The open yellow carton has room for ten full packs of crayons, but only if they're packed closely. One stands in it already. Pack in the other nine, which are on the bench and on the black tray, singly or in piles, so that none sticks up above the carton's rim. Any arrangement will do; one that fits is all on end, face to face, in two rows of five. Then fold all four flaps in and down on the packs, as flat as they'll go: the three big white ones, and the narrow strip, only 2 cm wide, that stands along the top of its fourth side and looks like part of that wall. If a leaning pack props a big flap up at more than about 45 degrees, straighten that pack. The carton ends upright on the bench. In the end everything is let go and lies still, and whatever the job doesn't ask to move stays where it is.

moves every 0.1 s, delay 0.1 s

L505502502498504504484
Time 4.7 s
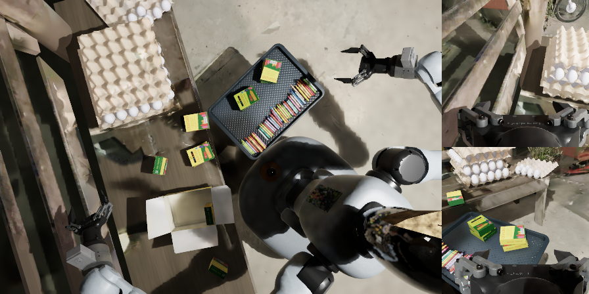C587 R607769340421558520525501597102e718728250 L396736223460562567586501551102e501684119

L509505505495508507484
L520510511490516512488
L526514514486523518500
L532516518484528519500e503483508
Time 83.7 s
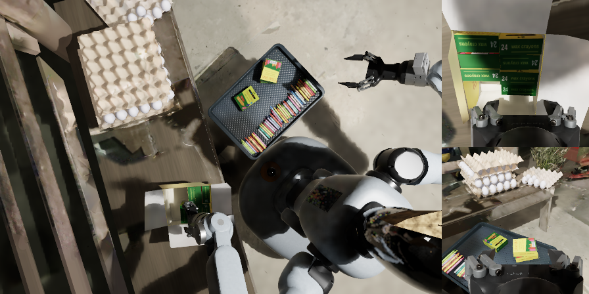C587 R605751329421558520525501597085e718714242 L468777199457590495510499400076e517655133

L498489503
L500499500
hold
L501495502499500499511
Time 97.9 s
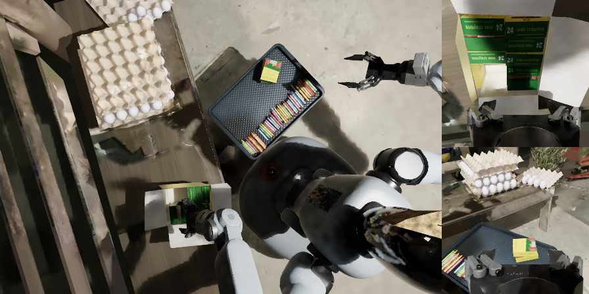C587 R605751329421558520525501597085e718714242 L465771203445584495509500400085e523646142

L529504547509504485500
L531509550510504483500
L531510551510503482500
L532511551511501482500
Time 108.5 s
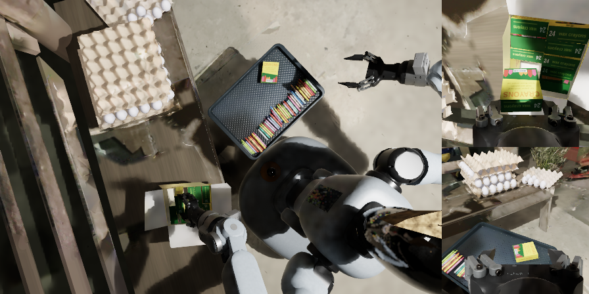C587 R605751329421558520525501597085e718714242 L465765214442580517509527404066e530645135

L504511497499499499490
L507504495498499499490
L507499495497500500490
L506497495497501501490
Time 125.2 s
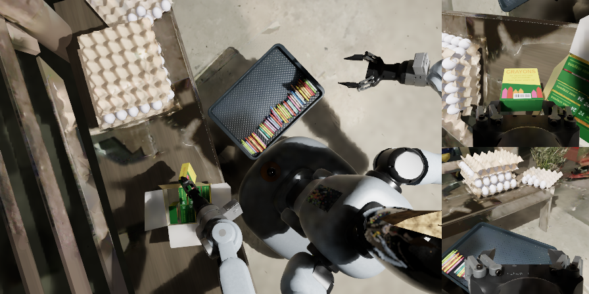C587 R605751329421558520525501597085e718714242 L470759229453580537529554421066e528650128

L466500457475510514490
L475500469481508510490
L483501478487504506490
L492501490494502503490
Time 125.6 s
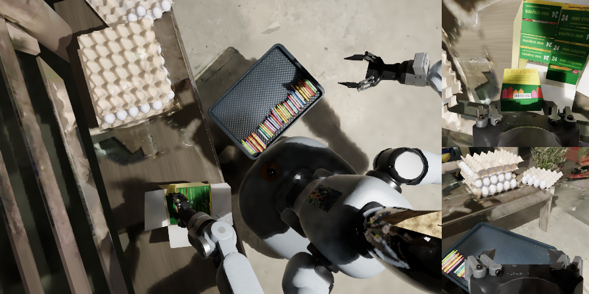C587 R605751329421558520525501597085e718714242 L458759215442579519511531405066e535642137

L497501497
hold
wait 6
L499505500
L499510500500500499490
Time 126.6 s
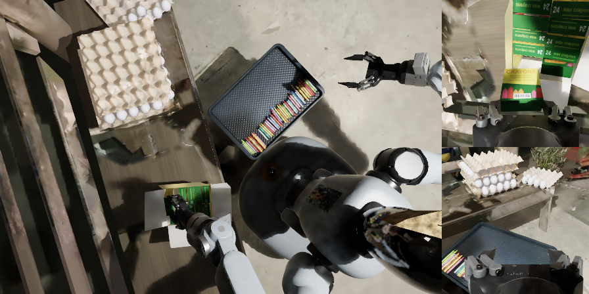C587 R605751329421558520525501597085e718714242 L457760213441579517509528404066e535641139

L501516499
L500517500
L501517499
L502517499
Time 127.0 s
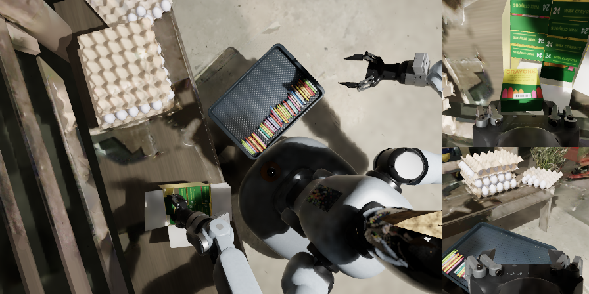C587 R605751329421558520525501597085e718714242 L456765213441579517509528404066e531642141

L503511497
L504505496498500499490
L503500495497500499490
L503499495
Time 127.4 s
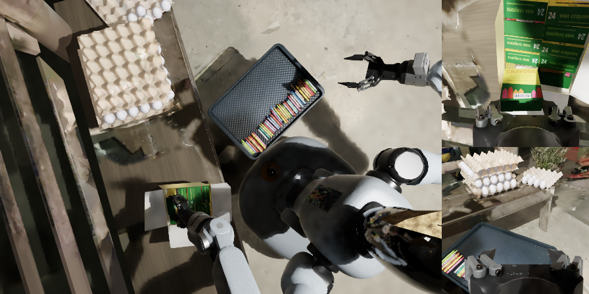C587 R605751329421558520525501597085e718714242 L457769212442580516509526404066e528643143

L501499497498500500490
L500500499497500500490
L500502502493500499490
L499504504491499498490
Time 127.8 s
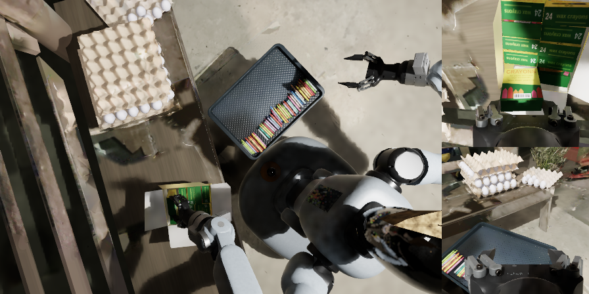C587 R605751329421558520525501597085e718714242 L458768212442580514509523403066e529642145

L499504505490500497490
L499504505490500497490
L498508504492500497490
L498514503494500497490
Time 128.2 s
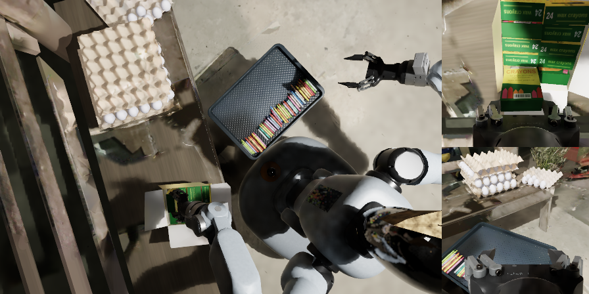C587 R605751329421558520525501597085e718714242 L457770214445583504509511401066e527640156

L499516502494500497490
L499516502494500497490
L500516501496500498490
L500517500
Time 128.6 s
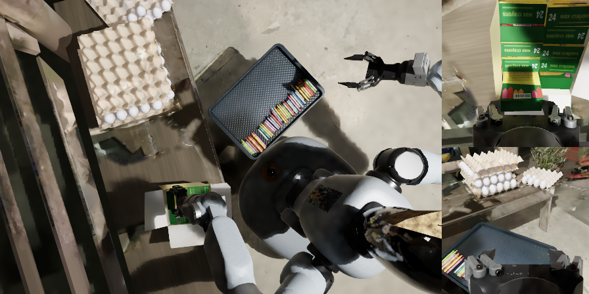C587 R605751329421558520525501597085e718714242 L456775216448585498509503400066e522642164

L501517499
L501517499498499499490
L501516499
L502517499e487509507
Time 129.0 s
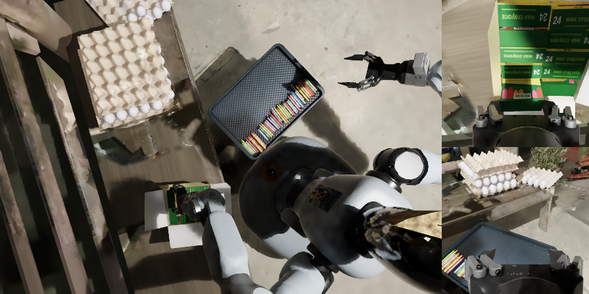C587 R605751329421558520525501597085e718714242 L455781216447585496510502401066e518644168

L504514499e489507502
L506511499
L500500500500500500490
L500500500
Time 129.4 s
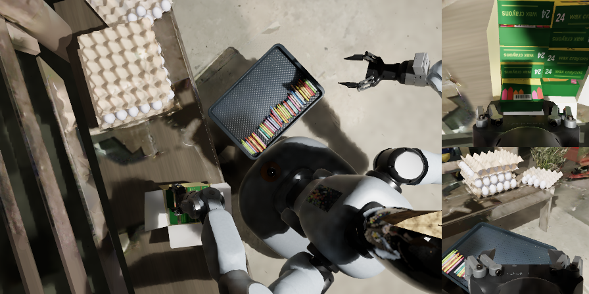C587 R605751329421558520525501597085e718714242 L454782216446584496510502401066e517645169

L502499500
L502499500
L501498500e501499498
hold
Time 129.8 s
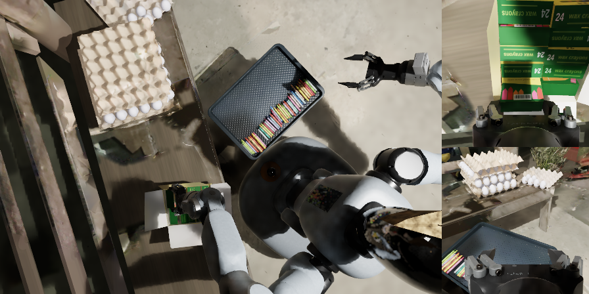C587 R605751329421558520525501597085e718714242 L454781216446584496510502401066e517645169

hold
L501499500498500499490
L502498500496500498490
L501498500496500499490
L501499501496500499490
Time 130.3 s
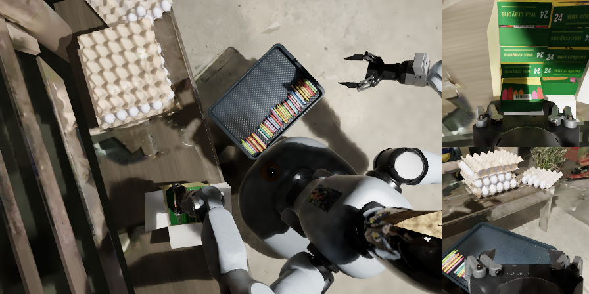C587 R605751329421558520525501597085e718714242 L455781216447585494510499401066e518645170

L501500501497500499490e496502501
Le496502498
L502500499501500499490
L503500499
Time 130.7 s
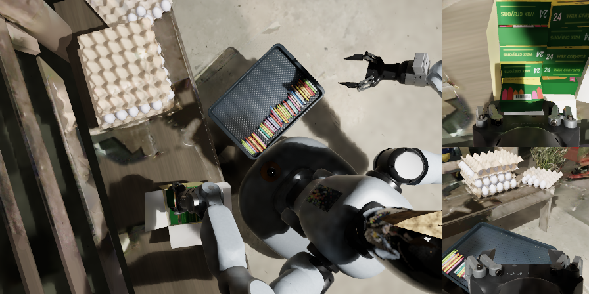C587 R605751329421558520525501597085e718714242 L455781216448585491511496401066e517645170

L504500500502501498490
L505500500503501498490
L504503500
L501506500
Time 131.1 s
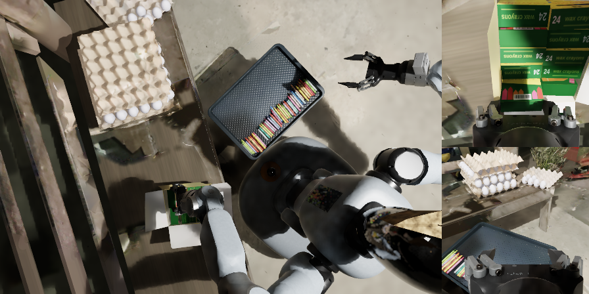C587 R605751329421558520525501597085e718714242 L456781216450586494510499401066e517645167

L500507500
L501508500
L501508500
L501507500
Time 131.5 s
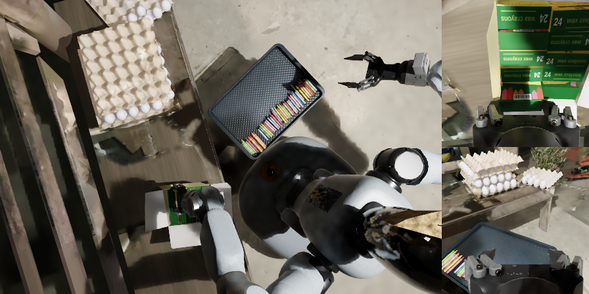C587 R605751329421558520525501597085e718714242 L456783216449586495510500401066e516646168

L501504500
L500502500
hold
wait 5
L500500500500500500514
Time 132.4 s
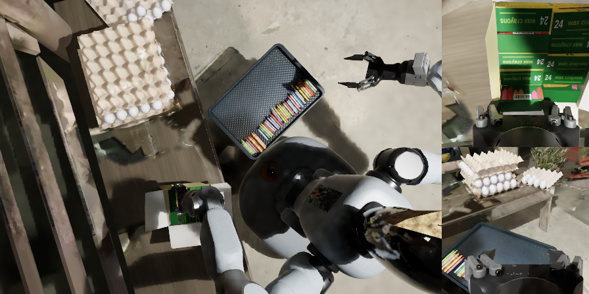C587 R605751329421558520525501597085e718714242 L456785216450586495510499400066e515647169

L500500500500500500511
L500500500500500500509
hold
hold
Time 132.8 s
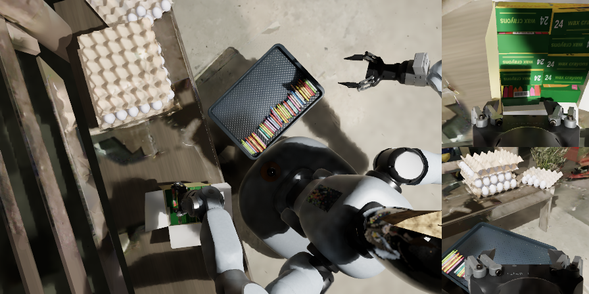C587 R605751329421558520525501597085e718714242 L456785216450586495510499400076e515647169

hold
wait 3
L501494500
L502488500
L503479501
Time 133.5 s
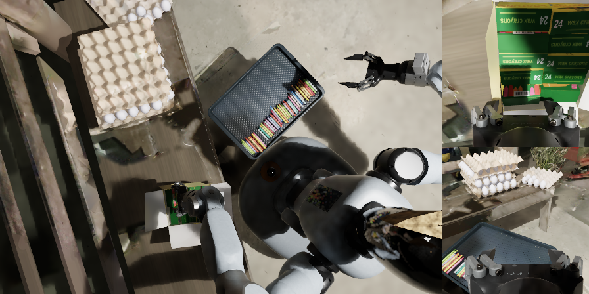C587 R605751329421558520525501597085e718714242 L456783216450586495510499400076e516646168

L504474500
L503472501
L502474501
L502484501
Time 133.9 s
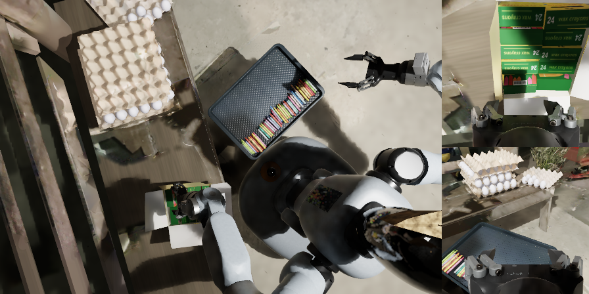C587 R605751329421558520525501597085e718714242 L457774216450586494510499401076e521643164

L500493502
L501499501
hold
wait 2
L506505507495498490475
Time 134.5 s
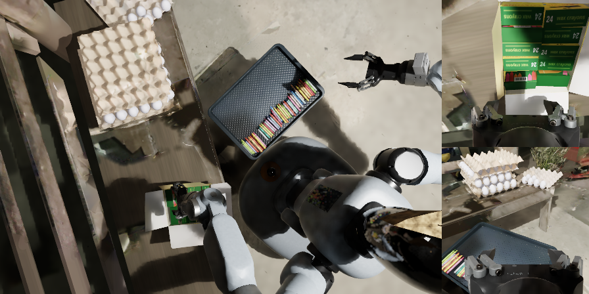C587 R605751329421558520525501597085e718714242 L458772216450586495510500400076e522642163

L512511515490496480475
L510512528486495473481
L512515532484494468494
L505518529488495475500e458545550
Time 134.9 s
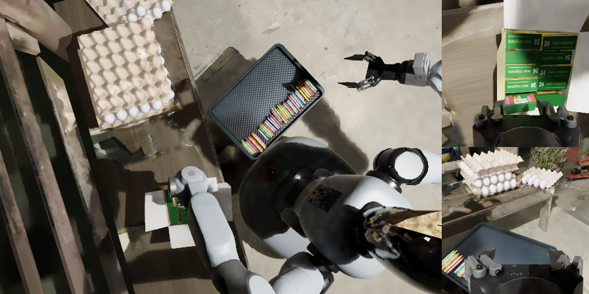C587 R605751329421558520525501597085e718714242 L466776221482595476512478403052e514648175

L501522521492496483500e467542536
L502522508496498491500
L498520501
L500511494
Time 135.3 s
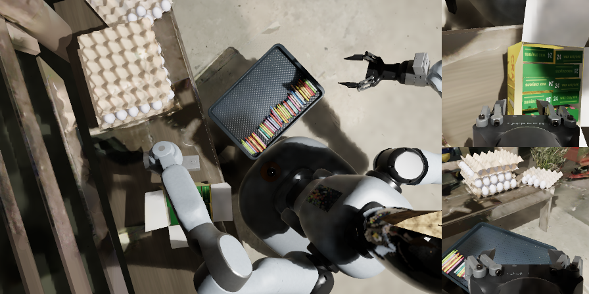C587 R605751329421558520525501597085e718714242 L467784227503594466510466407051e503661189

L501504490
L501499488
L500496489
L501493490
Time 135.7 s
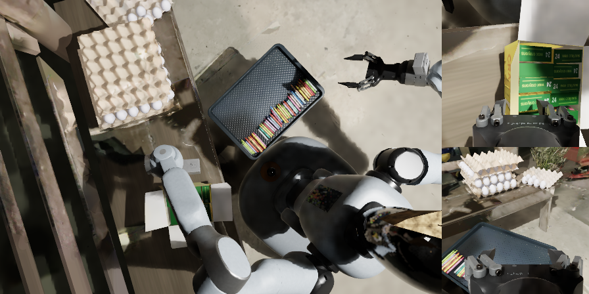C587 R605751329421558520525501597085e718714242 L468785224503594466510466407051e503661187

L501490491
L501490490
L501492488
L501496488
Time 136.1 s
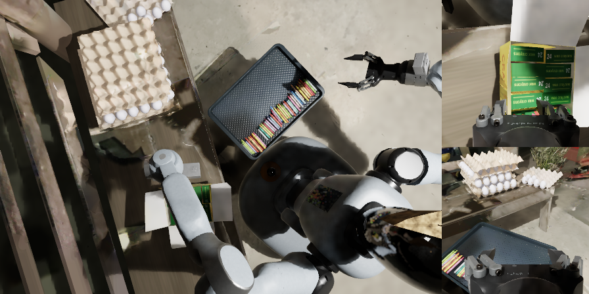C587 R605751329421558520525501597085e718714242 L468782221503594467510467406051e504658184

L501499489
L501502490e504496500
L501505491e504497502
L500506491
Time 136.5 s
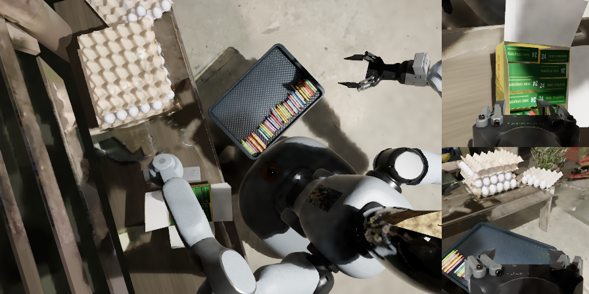C587 R605751329421558520525501597085e718714242 L468781219503595468510468406051e505657182

L501508491
L501507492
L502506492
L502499491
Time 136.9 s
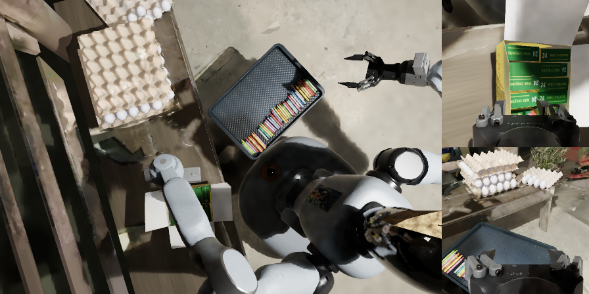C587 R605751329421558520525501597085e718714242 L468782219502595468510468406051e505656182

L502493491
L502488490
L501485492
L500491496
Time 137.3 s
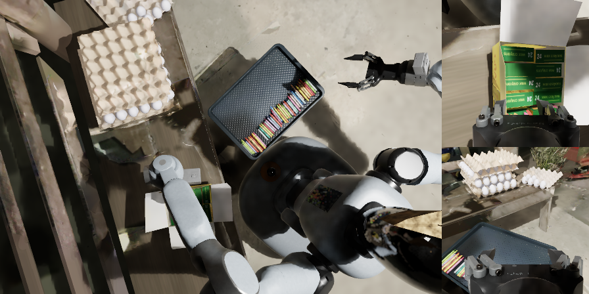C587 R605751329421558520525501597085e718714242 L468779217503594466510466406051e506655182

L499497499
hold
hold
L505502500505500501475
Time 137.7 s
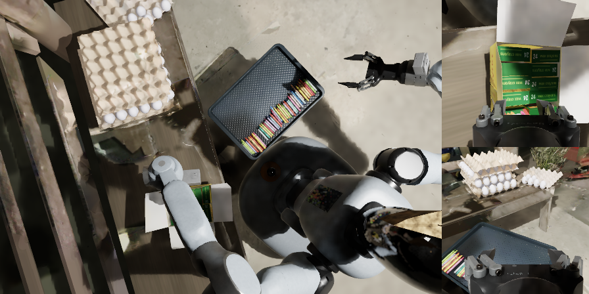C587 R605751329421558520525501597085e718714242 L468778217503594466510466407051e507654179

L511504500510499502475
L519506500516499502482
L524508500521500502495
L524509498518500501500
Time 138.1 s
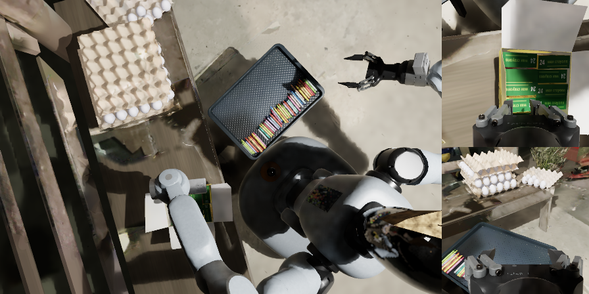C587 R605751329421558520525501597085e718714242 L472779218500599484512484402028e509652169

L522510497514499500500
L512509499507500500500
L506508498
L501504500
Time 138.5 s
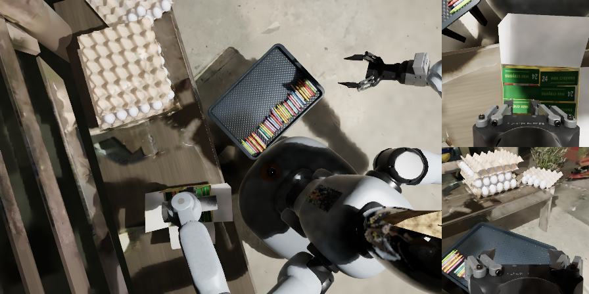C587 R605751329421558520525501597085e718714242 L478783218499600500512500401027e511652153

L501502500
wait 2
L500502500
L500503500
L500504500
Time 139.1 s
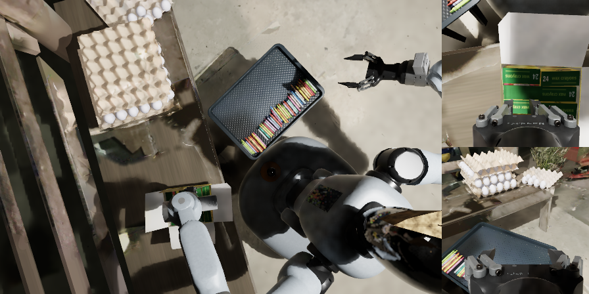C587 R605751329421558520525501597085e718714242 L479784218499600500512500401027e510652154

L500503500
L500503500
L500502500
L500502500
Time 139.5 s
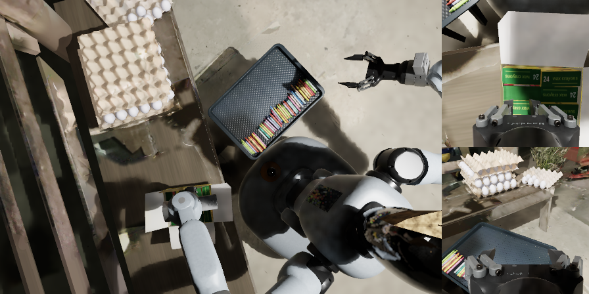C587 R605751329421558520525501597085e718714242 L479785218499600500512500401027e510652154

L500502500
L500502500
L500502500
hold
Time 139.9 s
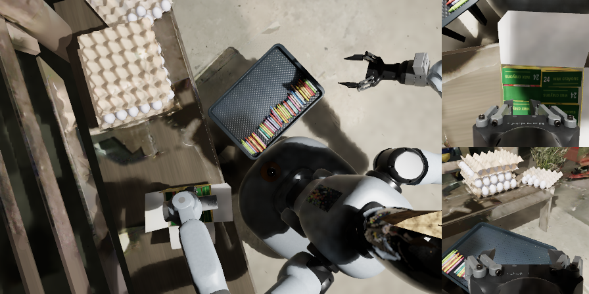C587 R605751329421558520525501597085e718714242 L479785218499600500512500401027e509652154

L500502500
L500502500
L500503500
L500503500
L500502500
L500502499
L500502499
L500502500
L500502500
L500502499
L500502499
L500502499
L500502499
L500502499
L500502499
L500503499
L500504499
L500504499
L500505499
L500504499
L500504499
L500504499
L500504499
L500504499
L500504499
L500504499
L500504499
L500504499
L500504499
L500504499
L500504499
L498497499
L495489500
L485486505
L476485512
L474495514
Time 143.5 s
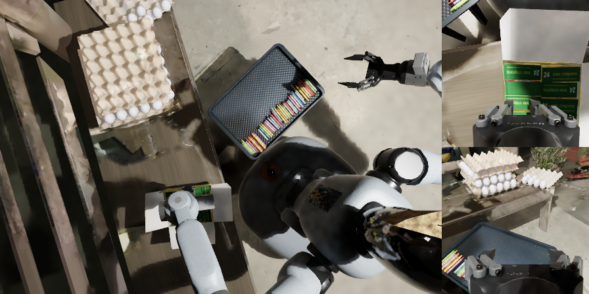C587 R605751329421558520525501597085e718714242 L475782219500600500512500401026e509652155

L476504513
L486509506
L493509502
L498506500
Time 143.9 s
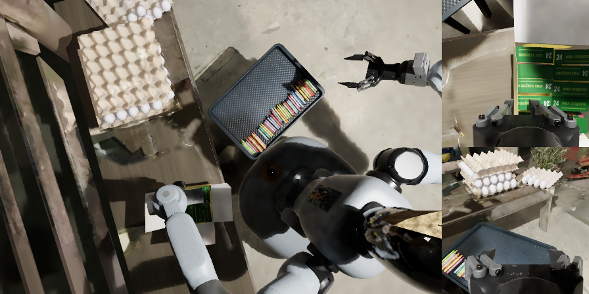C587 R605751329421558520525501597085e718714242 L468784222499600500512500401026e506654160

L499502500
hold
hold
L498497498501499501500
L498495497
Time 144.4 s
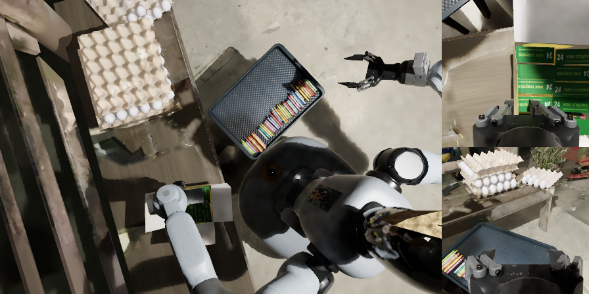C587 R605751329421558520525501597085e718714242 L468785222499600500512500401026e506655160

L499495497
L500498496
L501500495
L501502495
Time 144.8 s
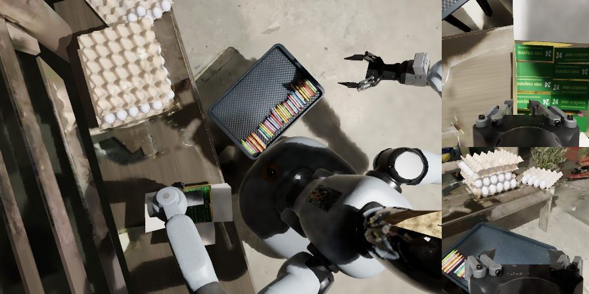C587 R605751329421558520525501597085e718714242 L467783222498600501513501401026e506654158

L501504494
L502505494
L502506494
L502506493
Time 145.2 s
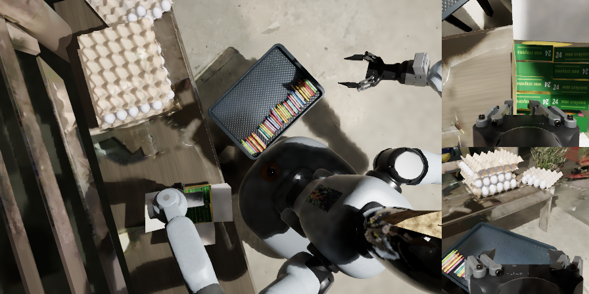C587 R605751329421558520525501597085e718714242 L467784222498600502512502401026e506655157

L502506493
L502507493
L502507493
L502506493
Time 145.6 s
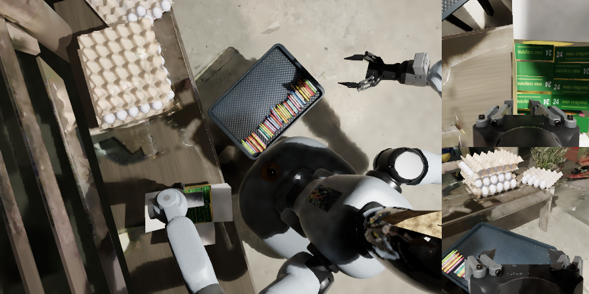C587 R605751329421558520525501597085e718714242 L467784222498600502512503401027e506655157

L502505493
L503505493
L503505493
L502505493
L502505493
L502505493
L503505493
L503505493
L502505493
L502503496
L502500500
L501498502
L501496504
L500495503
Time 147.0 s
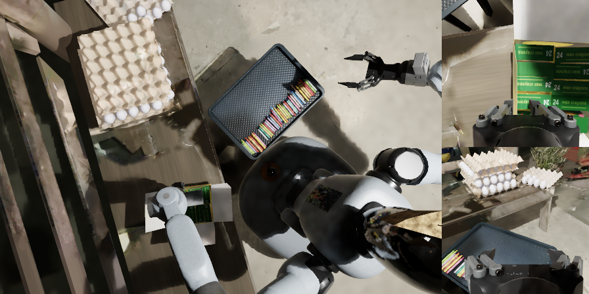C587 R605751329421558520525501597085e718714242 L468784222498600501513501401027e506655158

L499495501
L500497497
L500498496
L501500494
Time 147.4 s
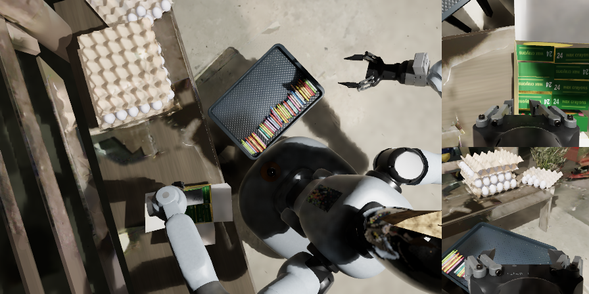C587 R605751329421558520525501597085e718714242 L467783222498600501513501401027e506654158

L502501492
L502502493
L502503492
L502503492
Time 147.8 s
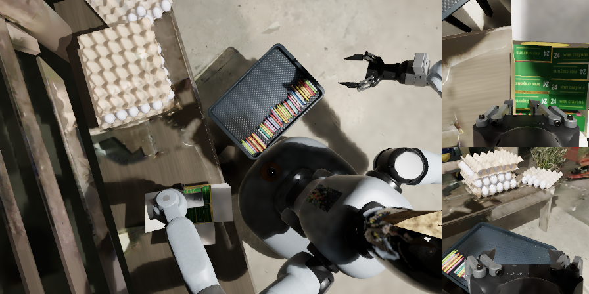C587 R605751329421558520525501597085e718714242 L468783221498600502513502401027e507654157

L501502493
L501502493
L501502494
L501502494
L501502494
L501502494
L501502494
L501502494
L501502494
L502503493
L503504491
L503505491
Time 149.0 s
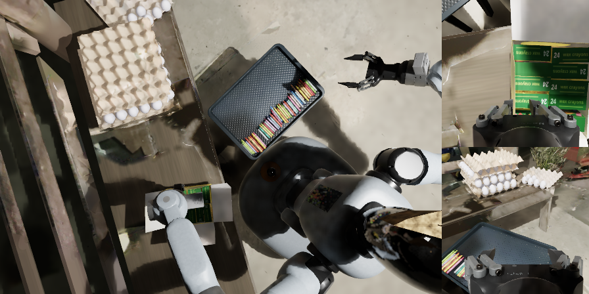C587 R605751329421558520525501597085e718714242 L468783221498600502513503401027e507654156

L503506490
L503506490
L503506490
L503506490
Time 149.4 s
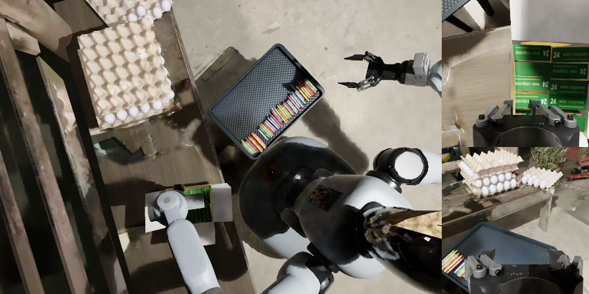C587 R605751329421558520525501597085e718714242 L468783221497600503512503401028e507654155

L503506490
L503506491
L503505491
L503505490
L503506490
L503506491
L503505491
L502503495498499500504
L501500500
L501493500497497499500
L501486501498494499500
L502489500499478499500
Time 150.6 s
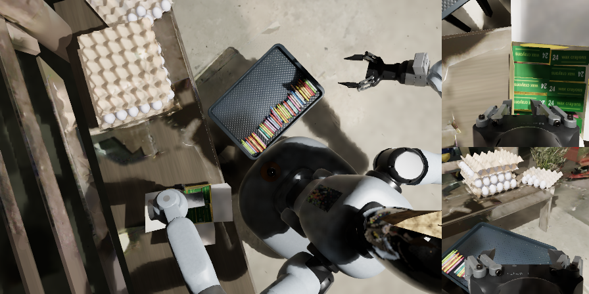C587 R605751329421558520525501597085e718714242 L468782220499600500516500401031e508653157

L503493499499464499500
L505498495497458498500
L505499495497455497500
L505499495498453497500
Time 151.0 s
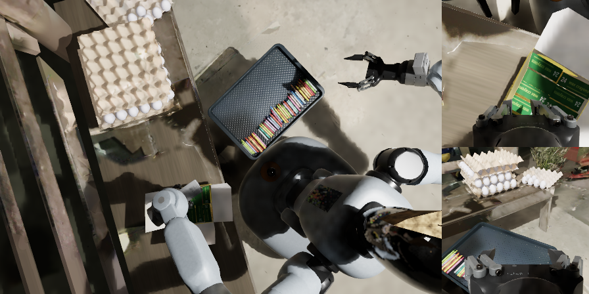C587 R605751329421558520525501597085e718714242 L471780220502600498564497423031e510651159

L504499495498453498500
L505499496498454498500
L506500496498456497500
L506503496498465498500e508492511
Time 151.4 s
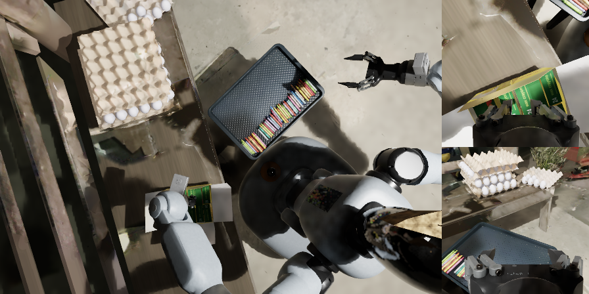C587 R605751329421558520525501597085e718714242 L473779219508600499598492482031e511651159

L505506496499474498500e511489519
L502509494498487500500
L500512494499496500500
L502508498e504497514
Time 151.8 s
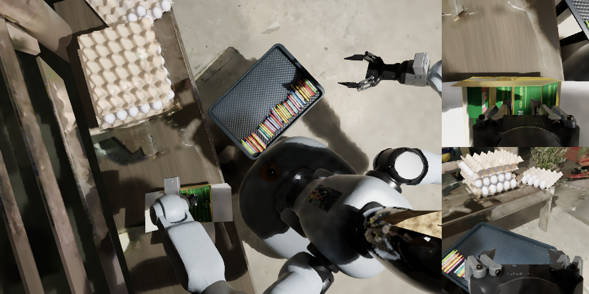C587 R605751329421558520525501597085e718714242 L474782217510600500599491513031e513648163

L501503499e505495513
L500500498
hold
hold
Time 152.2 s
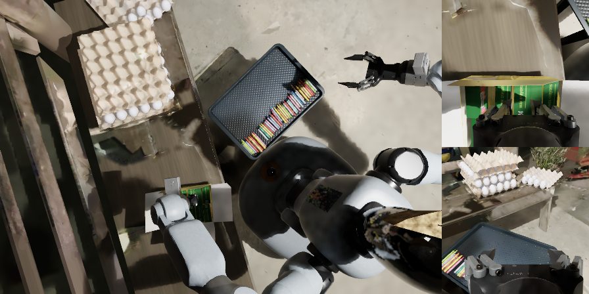C587 R605751329421558520525501597085e718714242 L474783217510600500599490513031e514648166

hold
L501502499
L501504499
L501505499e509494522
L501505500e512492530
L499504496
